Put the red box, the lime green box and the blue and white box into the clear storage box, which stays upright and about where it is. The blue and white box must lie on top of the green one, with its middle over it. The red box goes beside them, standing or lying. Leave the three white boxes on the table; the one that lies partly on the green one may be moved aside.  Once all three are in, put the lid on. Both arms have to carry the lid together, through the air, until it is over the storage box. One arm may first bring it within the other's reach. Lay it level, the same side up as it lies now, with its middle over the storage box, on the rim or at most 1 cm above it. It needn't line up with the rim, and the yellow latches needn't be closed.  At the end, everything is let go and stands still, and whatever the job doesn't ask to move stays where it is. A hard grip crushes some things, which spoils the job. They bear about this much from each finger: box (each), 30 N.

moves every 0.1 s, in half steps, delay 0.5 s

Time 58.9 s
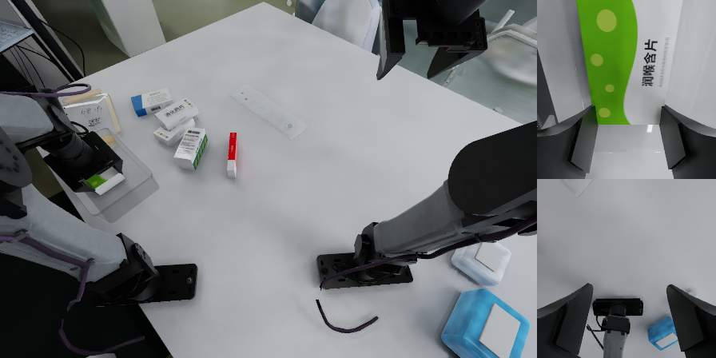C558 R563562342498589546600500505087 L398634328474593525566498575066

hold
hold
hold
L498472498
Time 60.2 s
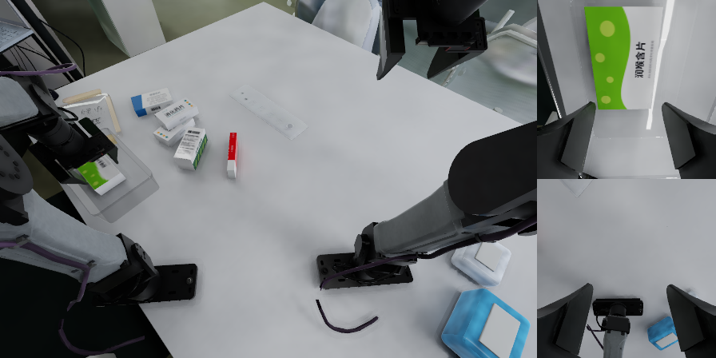C558 R563562342498589546600500505087 L397623331475593527567497574078

L511498567511554504500
L505496577515556505500
L501490586520556508500
L501486592523556509500
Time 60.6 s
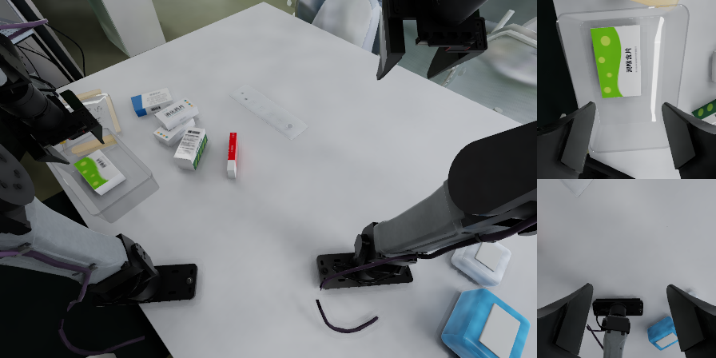C558 R563562342498589546600500505087 L396610334476592532574496567078

L503486592523558509500
L503486592523558509500
L503488592524558507500
L505488591524558507500
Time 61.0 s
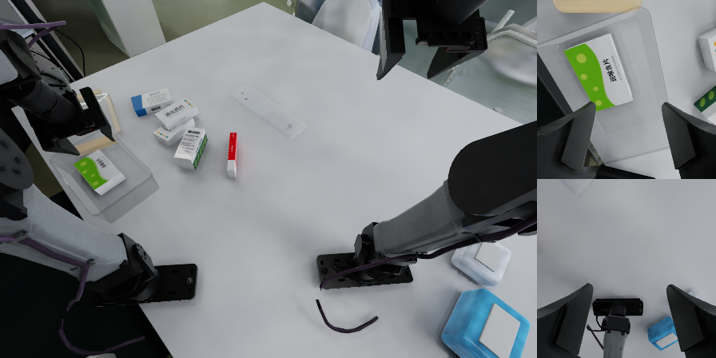C558 R563562342498589546600500505087 L399612342486592537588495547078

L506488591524558507500
L508488590524558507500
L510488588522558507500
L509488586522558507500
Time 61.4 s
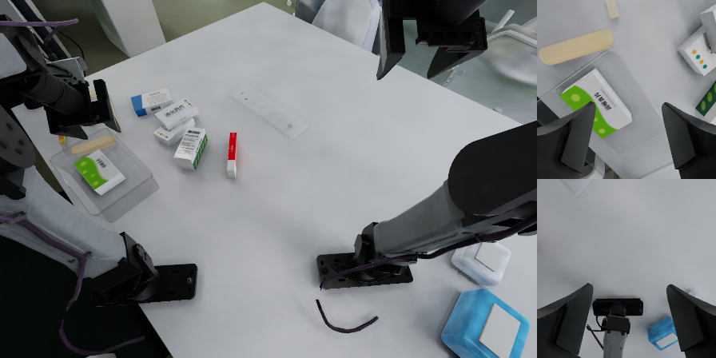C558 R563562342498589546600500505087 L399613353495589546597494522078

L511490584522558505500
L516494578519560504500
L520498571515560503500
L523502566513560501500
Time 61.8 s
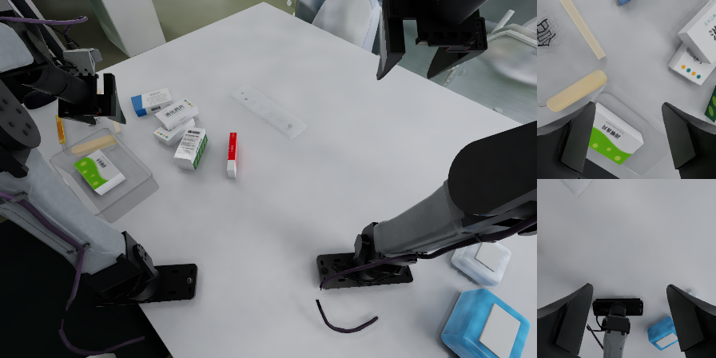C558 R563562342498589546600500505087 L399614364507585552600495495078

L526508562512560499500
L527514557512560499500
L528524551510556498500
L531530544508552498500
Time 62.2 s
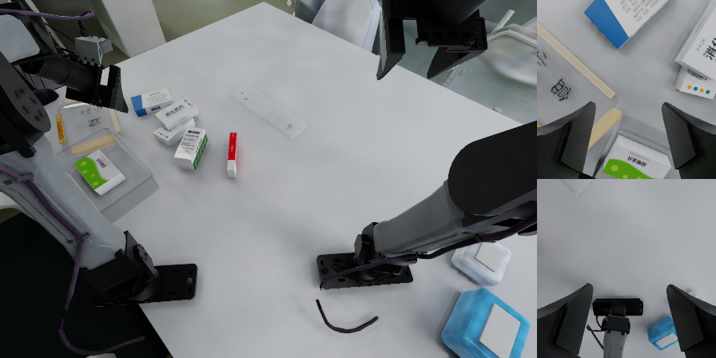C558 R563562342498589546600500505087 L398613377518580557595501469078

L532530534505544497500
L532528521503538495500
L528524516503530493500
L525520511501526494500
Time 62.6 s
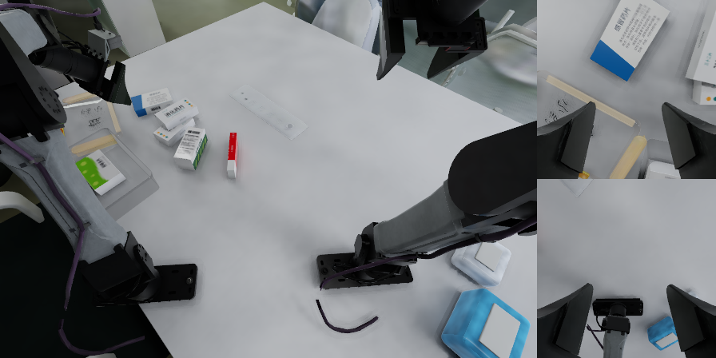C558 R563562342498589546600500505087 L398614389531577556583507445078

L525518509501520494500
L524518507499518494500
L526518504498518492500
L524518507498516492500
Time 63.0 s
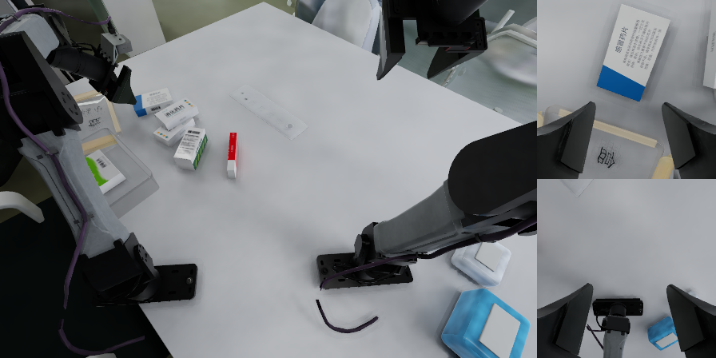C558 R563562342498589546600500505087 L399619397540575553571512430078

L524520505498516492500
L524516499496512491500
L523512495496510491500
L525508492496506491500
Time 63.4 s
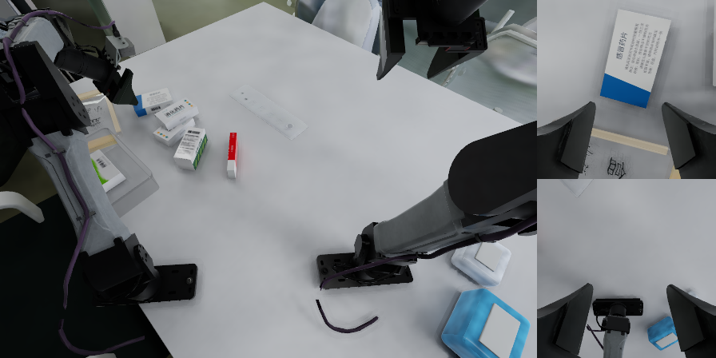C558 R563562342498589546600500505087 L399621399543575551565514425078

L523506493496506491500
L521506493496504491500
L521506493496504491500
L519506496498504492500
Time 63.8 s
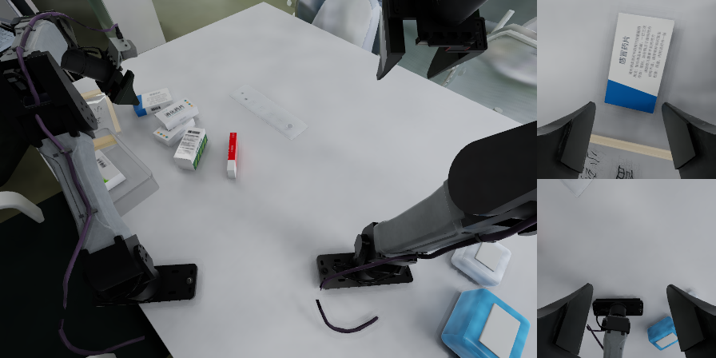C558 R563562342498589546600500505087 L399623401545574549560515422078

L514506497
L508506498
L503506497
L501508496
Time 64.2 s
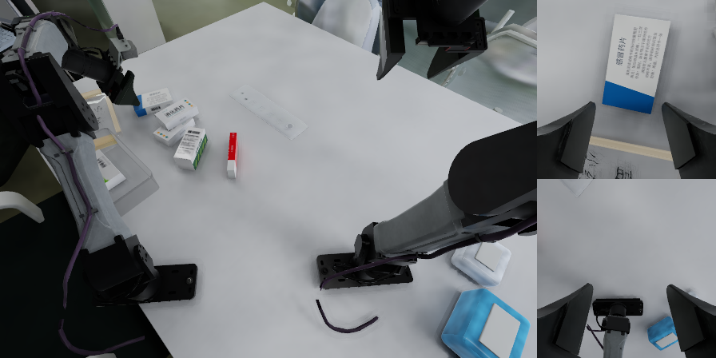C558 R563562342498589546600500505087 L400623401547574548559514421078

L499508496
L499508496
L498504498
hold
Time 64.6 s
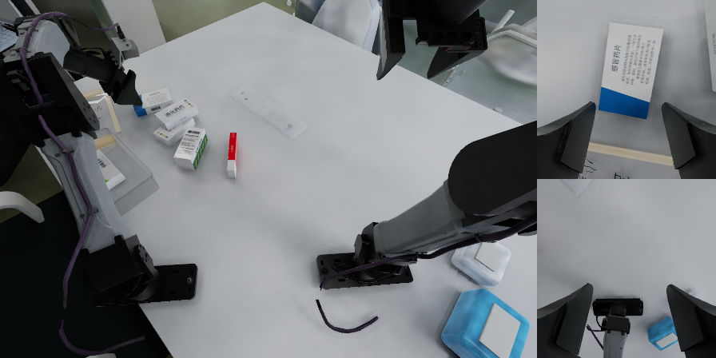C558 R563562342498589546600500505087 L402623401549573548558513420078

hold
hold
L502506508501502504509
L508512517503504505509
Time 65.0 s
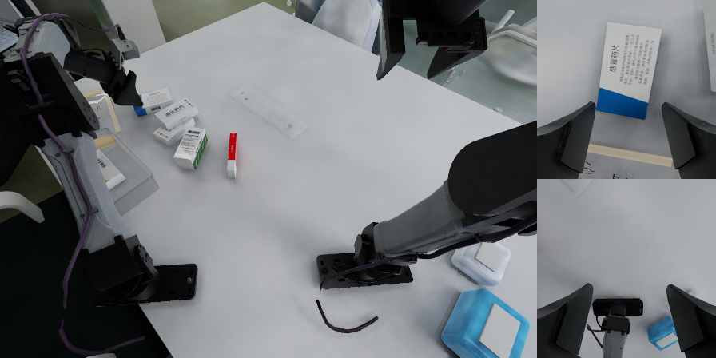C558 R563562342498589546600500505087 L403623400550573547558512420078

L516522523503504505507
L519526530505504505500
L519526530503502505500
L513526530503498505500
L506524527503496505500
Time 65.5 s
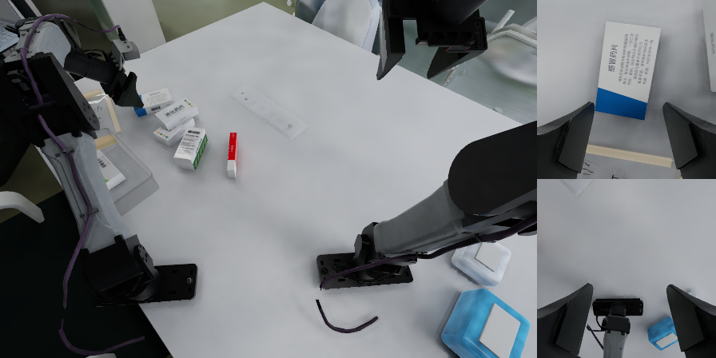C558 R563562342498589546600500505087 L403624400550573547558512420080

L497514523503494505500
L495510522503494505500
L494512520501494506500
L499514521501494506500
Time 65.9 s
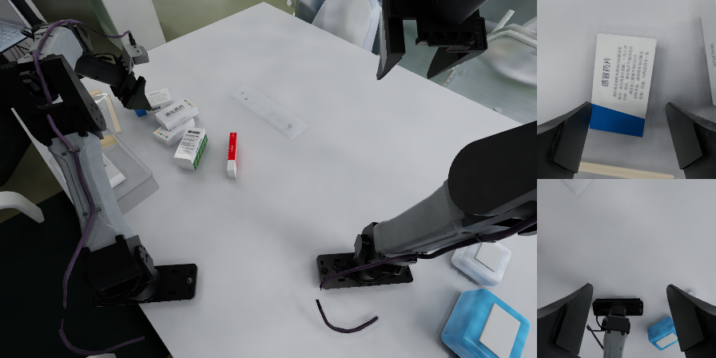C558 R563562342498589546600500505087 L407628402552573544555511417086

L499514523501494506500
L501516524501496506500
L501514520501496504500
L498512517501494504500
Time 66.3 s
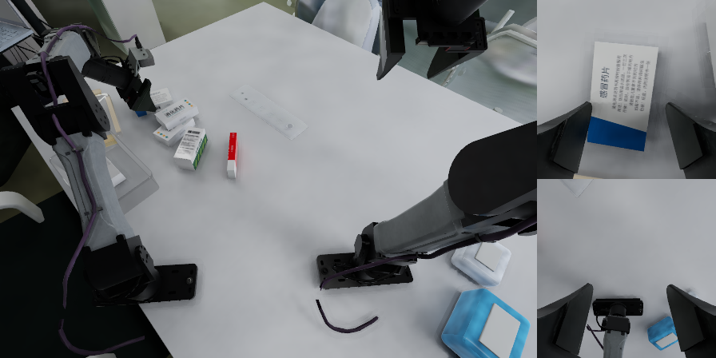C558 R563562342498589546600500505087 L409631404552573544555511417086

L499508513499494504500
L494500512501494506500
L492498512501494506500
L491498512501494506500
